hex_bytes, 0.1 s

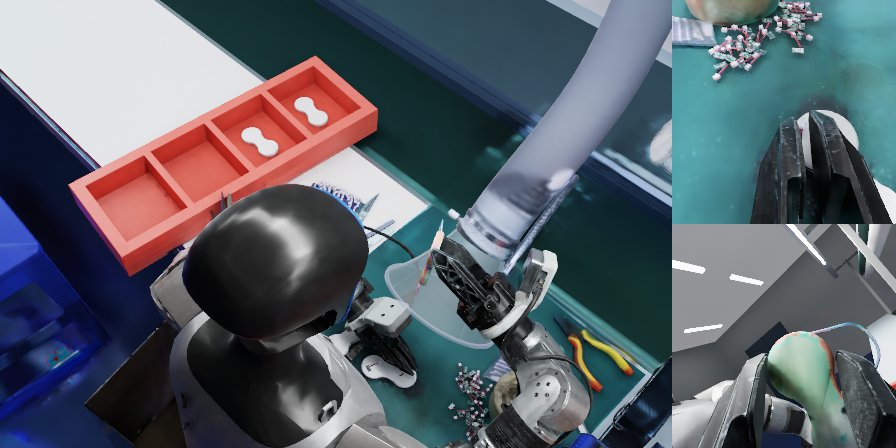R 119 665 452, -65 -48 58, 25 59 77, 37. L 109 972 451, 66 47 -60, -67 -1 -74, 4. Camera 989, 0 81 59, 100 0 0

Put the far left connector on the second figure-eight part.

800800800800800800B4E8088007F08097F5802FFF
